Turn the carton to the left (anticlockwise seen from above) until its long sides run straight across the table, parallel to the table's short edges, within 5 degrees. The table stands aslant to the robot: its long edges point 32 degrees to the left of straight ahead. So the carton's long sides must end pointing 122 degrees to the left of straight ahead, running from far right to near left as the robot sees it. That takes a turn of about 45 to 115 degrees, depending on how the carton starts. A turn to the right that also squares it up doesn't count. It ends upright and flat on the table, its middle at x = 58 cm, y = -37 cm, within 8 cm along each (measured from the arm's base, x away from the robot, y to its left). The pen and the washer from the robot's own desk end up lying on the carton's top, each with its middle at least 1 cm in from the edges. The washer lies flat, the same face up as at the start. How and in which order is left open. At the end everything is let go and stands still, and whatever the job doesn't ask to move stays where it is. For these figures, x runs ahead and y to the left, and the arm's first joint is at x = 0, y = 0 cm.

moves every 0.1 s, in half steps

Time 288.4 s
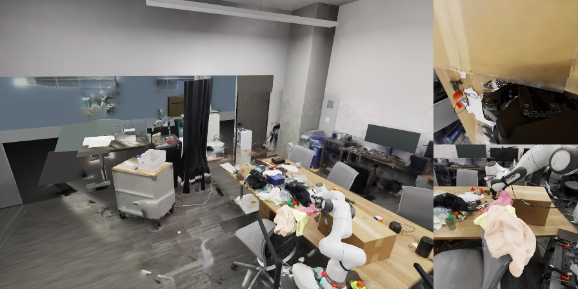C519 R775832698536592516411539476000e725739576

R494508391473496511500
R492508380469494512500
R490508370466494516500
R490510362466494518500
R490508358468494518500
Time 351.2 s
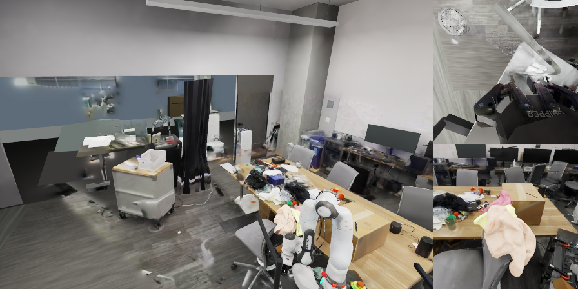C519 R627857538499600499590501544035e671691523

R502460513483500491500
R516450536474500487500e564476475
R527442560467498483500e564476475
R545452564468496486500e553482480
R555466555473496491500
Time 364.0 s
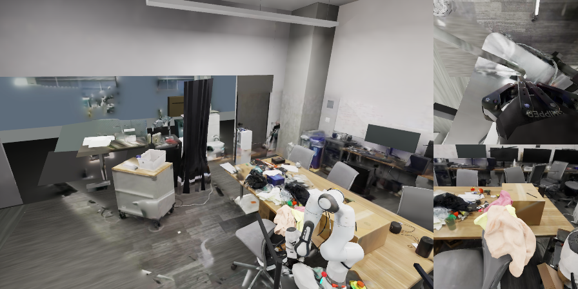C519 R644858543508598482589501545000e684692536

hold
hold
hold
hold
hold
hold
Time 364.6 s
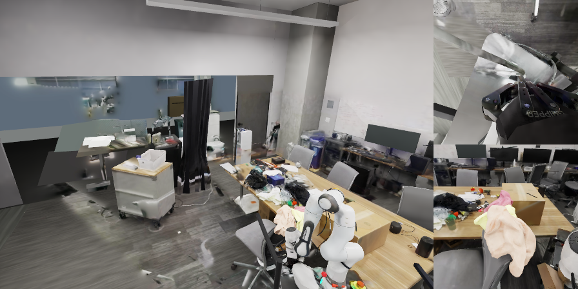C519 R644858543508598482589501546000e684692535

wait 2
R498496500
R498490502
R503490505498502500500
R508490510498504500500
R508494510
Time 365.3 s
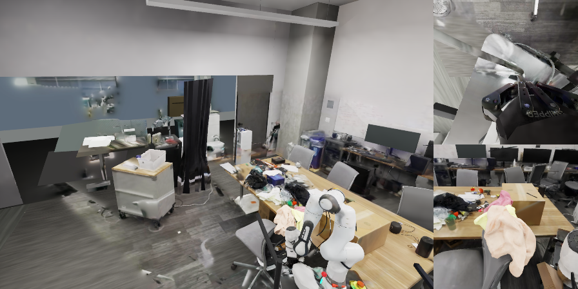C519 R644857544508598481589501545000e684691533

R507496505
R502498500500502500535
R500498498500500502535e513500509
R500498498500500500532e513500509
R502500500500500500523
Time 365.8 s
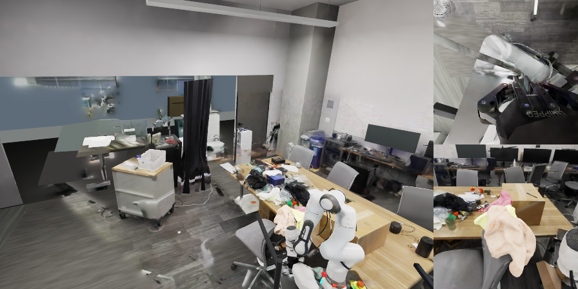C519 R645857545508598481590501545025e685691533

R502500500500502500515
R500500500500502500506
hold
hold
hold
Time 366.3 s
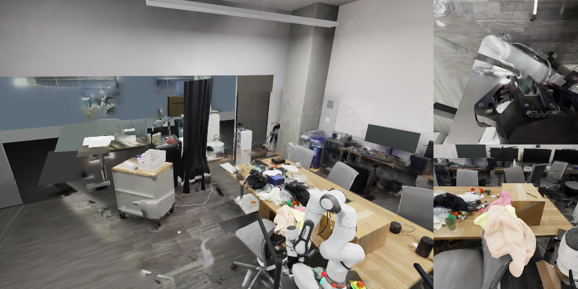C519 R645857545508598481590501544035e686691533

hold
hold
R498502498
R497502495
R497502495
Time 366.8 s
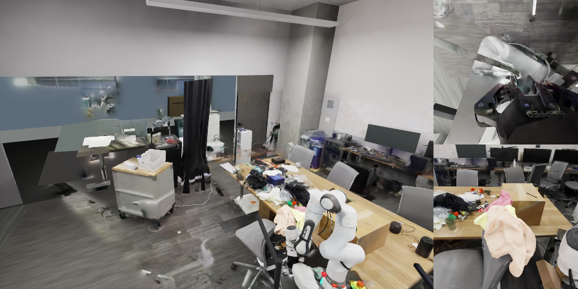C519 R645856545509598482590500544035e686691533

R497502495
R497504495
R497504495
R497504495
R497504495
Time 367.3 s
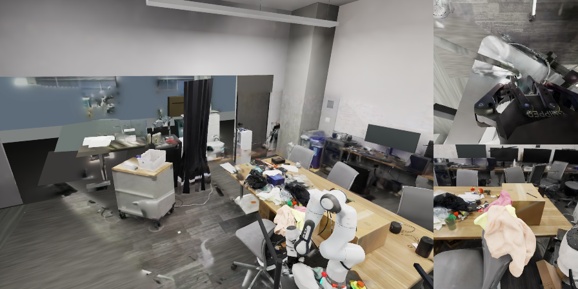C519 R645856545509598482590500544035e686691533

R497504495
R496502497
R496502499
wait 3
R497500504
R497500504
R497500504
R496500501
R496500501
R496500501
R496500501
R496500501
R496500501
R496500501
R496500501
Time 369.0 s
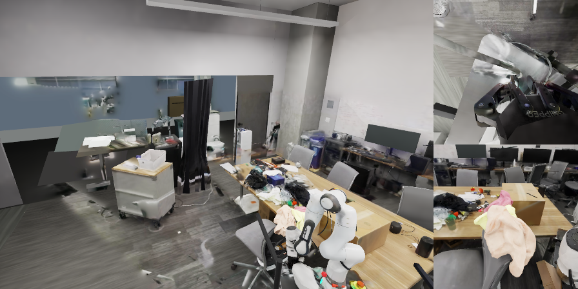C519 R645857544509598481590501544035e686691534

R496500501
R496500501
hold
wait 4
R500502500
R500506498499500504500
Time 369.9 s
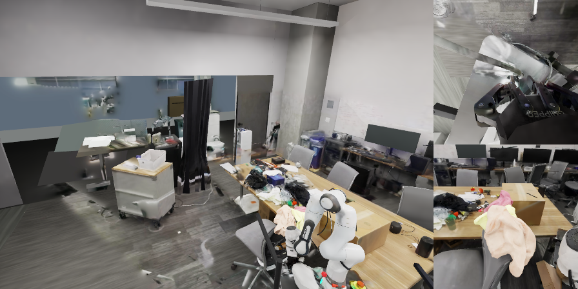C519 R645857545508598481590501544035e686691535

R500508498
R503510496
R503510494
R501510494
R501508496
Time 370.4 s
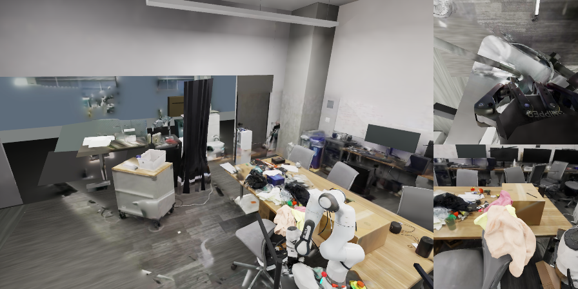C519 R645858545506598481590503544035e686692537

R498508498
R498508500
R496508499
R500500500
R500500500500500500500
